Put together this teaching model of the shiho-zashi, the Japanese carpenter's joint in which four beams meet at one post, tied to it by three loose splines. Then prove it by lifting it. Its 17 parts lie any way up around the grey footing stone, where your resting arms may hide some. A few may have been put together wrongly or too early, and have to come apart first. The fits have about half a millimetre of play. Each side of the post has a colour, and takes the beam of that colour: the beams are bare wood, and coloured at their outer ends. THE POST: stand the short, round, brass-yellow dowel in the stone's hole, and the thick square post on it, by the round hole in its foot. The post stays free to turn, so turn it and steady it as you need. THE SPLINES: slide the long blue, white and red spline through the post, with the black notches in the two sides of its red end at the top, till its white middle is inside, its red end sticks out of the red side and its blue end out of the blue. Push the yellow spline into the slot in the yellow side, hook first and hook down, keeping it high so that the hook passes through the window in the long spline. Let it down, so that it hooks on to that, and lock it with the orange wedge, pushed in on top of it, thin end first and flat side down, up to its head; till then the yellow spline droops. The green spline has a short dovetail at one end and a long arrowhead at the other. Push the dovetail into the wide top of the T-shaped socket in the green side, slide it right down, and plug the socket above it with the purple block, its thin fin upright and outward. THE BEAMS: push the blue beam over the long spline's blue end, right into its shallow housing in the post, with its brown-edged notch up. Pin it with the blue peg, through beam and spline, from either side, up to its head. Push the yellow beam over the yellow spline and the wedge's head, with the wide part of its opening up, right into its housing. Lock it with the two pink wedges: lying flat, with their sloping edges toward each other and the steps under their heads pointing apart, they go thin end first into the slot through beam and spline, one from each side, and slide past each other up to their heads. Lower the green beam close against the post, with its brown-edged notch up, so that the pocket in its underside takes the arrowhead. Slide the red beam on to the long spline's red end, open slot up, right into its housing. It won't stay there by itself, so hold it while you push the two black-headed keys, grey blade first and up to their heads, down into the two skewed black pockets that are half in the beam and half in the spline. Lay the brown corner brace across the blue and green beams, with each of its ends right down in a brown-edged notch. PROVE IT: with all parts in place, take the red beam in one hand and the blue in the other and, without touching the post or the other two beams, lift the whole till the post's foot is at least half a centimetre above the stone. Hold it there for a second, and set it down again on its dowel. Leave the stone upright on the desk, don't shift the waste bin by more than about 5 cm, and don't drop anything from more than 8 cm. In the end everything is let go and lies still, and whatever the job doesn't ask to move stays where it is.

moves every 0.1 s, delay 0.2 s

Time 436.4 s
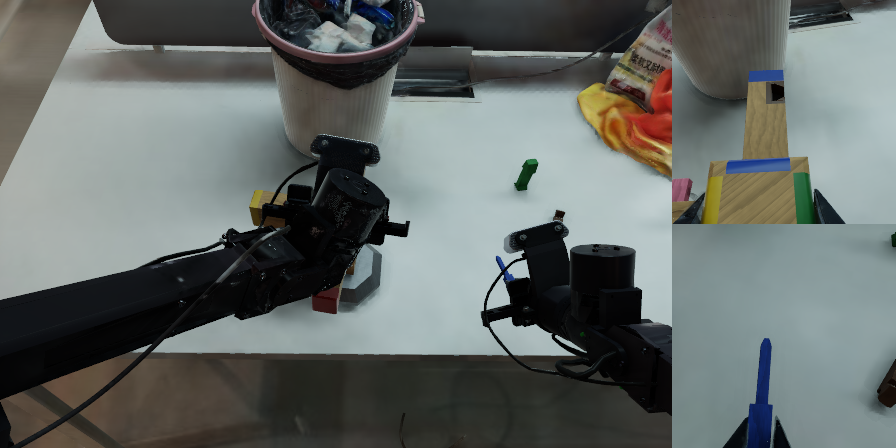C554 R562658340482570569597500526010 L505632358518549585598499480048

R466488502499493500490 L500501501501511501490
R467488502500494500490 L499501501501511501490
R466488503500494500490 L499501501501511501490
R465488503500493500490 L499501501501511501490
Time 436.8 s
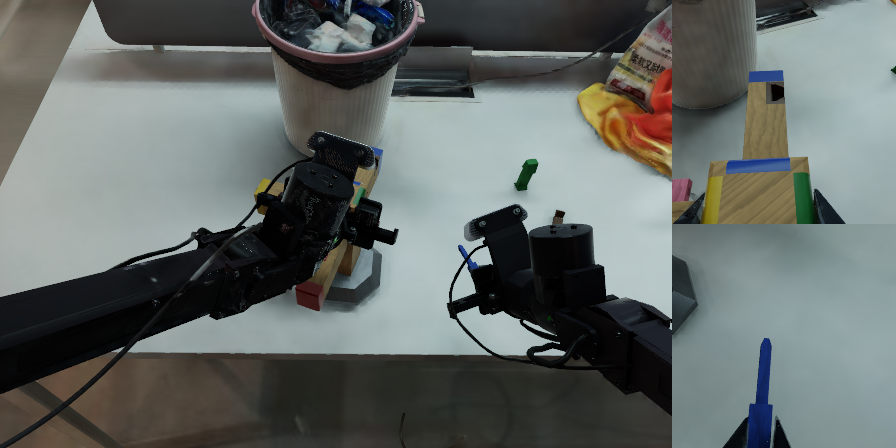C554 R549653342474570566593500536010 L505632358533549581593499463048

R467487503500493500490 L499501501501510501490
R481492501499496500490 L499501501501505501490
R485494501499497500490 L499501501501505501490
R484495501499497500490 L499501501500506501490
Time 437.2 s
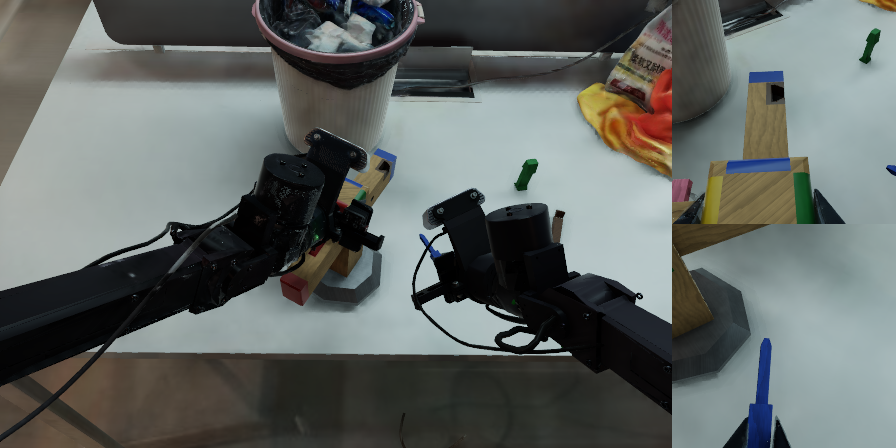C554 R536649343468570564590500545010 L505632358546548575586499448048

R481493502500496500490 L499501501500507501490
R485493502 L499501501500505501490
R489495501500498500490 L499501501500503501490
R492497503 L499501501500503501490
